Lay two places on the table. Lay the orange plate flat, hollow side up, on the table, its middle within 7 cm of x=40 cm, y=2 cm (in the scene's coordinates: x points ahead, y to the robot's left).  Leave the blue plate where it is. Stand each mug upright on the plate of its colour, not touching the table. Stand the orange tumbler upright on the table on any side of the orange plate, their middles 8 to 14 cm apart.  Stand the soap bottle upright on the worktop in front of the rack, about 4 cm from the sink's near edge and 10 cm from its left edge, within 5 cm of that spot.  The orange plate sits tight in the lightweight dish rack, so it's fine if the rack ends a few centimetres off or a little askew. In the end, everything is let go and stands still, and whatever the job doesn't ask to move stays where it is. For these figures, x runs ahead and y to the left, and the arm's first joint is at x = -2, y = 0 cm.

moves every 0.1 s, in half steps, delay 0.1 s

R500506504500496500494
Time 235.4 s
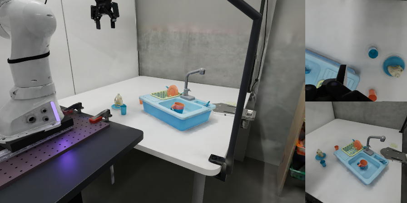C520 R447495479501600495414503550087e388412379

R501510508500494500494
R500526520500484500491
R499540532500474500495
R500560546500464500490
R499576556500456502494
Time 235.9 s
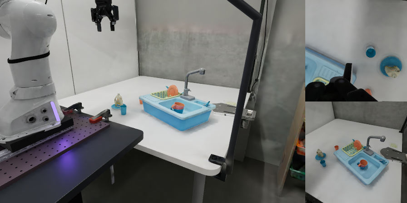C520 R446499483501600496409503542074e390411382

R502566544500464502500
R502570546500462502495
R504570548502458500495
R503558540502464500495
R502564544500460500495
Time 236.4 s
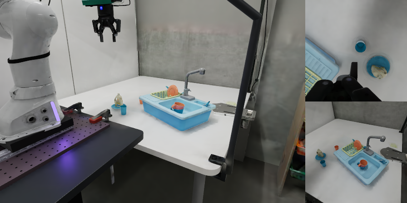C520 R446511493501600496402501520065e396409391

R502570548500458500494
R503560542500462500500
R506564546500460500500
R508568552500458500500
R508556548502462498500
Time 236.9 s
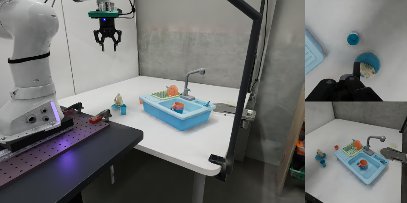C520 R444523500501600497400500497059e401408401

R508562552500462498500
R506566556500460500500
R508562555500462500500
R509570559500462500500
R509574563500462500500
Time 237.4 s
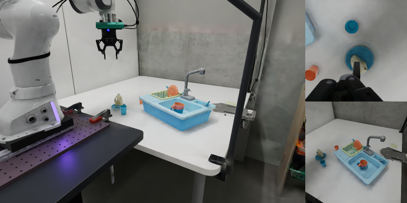C520 R444534509501600498403500475059e406409414

R507578566500462500500
R505580568500462500500
R504582570500462500500
R504584572502462500500
R503564558502470500500
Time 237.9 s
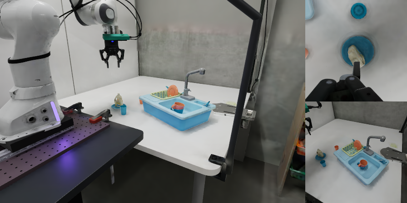C520 R444548520501600498411500455059e411414429

R503566558500470500500
R503566558500468500500
R503572566502466500500
R504560552502472500500
R504568550500468500500
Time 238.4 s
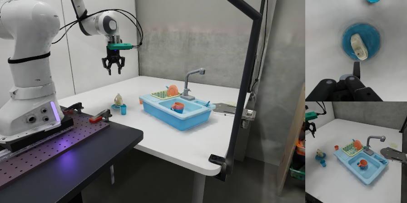C520 R444559529500600499420499440059e415420442

R506574550500464500500
R506570548502464500500
R505574542502462500500
R507570532502464500500
R508564525502466500500
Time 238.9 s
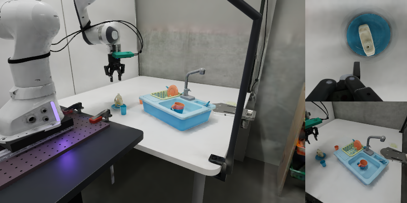C520 R443572536500600499434499425059e419428452

R509544517502474500500
R509536511502478500500
R507530507502480500500
R504526506502482500500
R504526504502484502500
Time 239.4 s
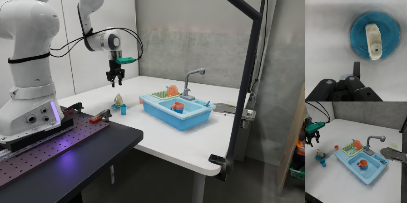C520 R443579538500600499444499417059e421433457

R504520504502488502500
R506520504502490500500
R506520504502490500500
R504518502502490500500
R504516502502492500500
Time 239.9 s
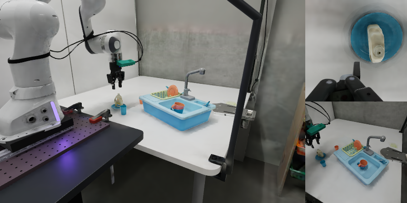C520 R444582538500600499448499415059e422435458

R504514502502494500500
R504510502
R504506502
R504504502
R504502502
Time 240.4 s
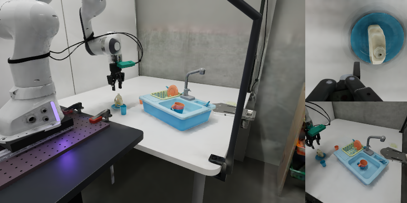C520 R444584538500600499449500414059e423436459

R504502500
hold
hold
hold
hold
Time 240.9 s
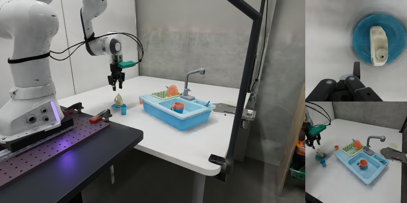C520 R444584538500600500450500414059e424437459

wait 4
R500508498500498500500
R500516496
R502536494500494500500
R503550492498492500500
R503548492498492500500
R506546496
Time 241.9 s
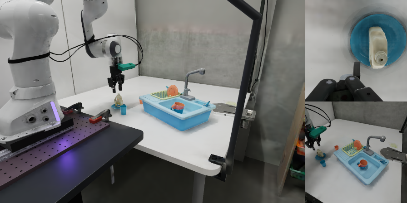C520 R444589537500600499453499412059e425439461

R506540502
R508534505
R508530505
R508522505
R510520505
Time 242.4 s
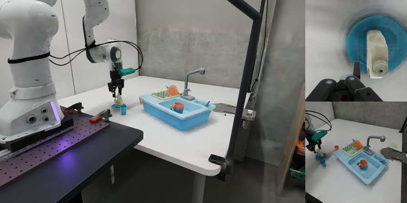C520 R443595536499600499454499411059e426443463

R510518505
R510520503
R510518503
R508516503
R508512503
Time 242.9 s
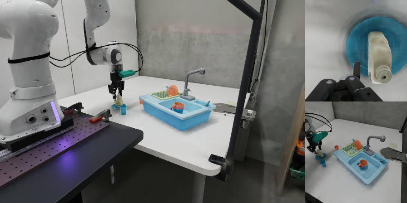C520 R443598537499600499454499411059e427445464

R508508503
R508504503
R508502501
R508502501
R508502501
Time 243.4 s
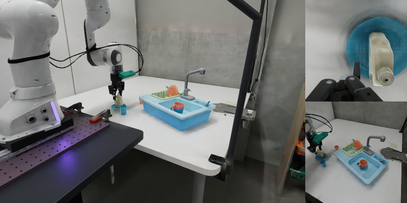C520 R444599537499600500454499411059e427446465

R504502502500500498460
R502502502500500500460
R498500500500500500460
R498500500500500500460
R498500500500500500466
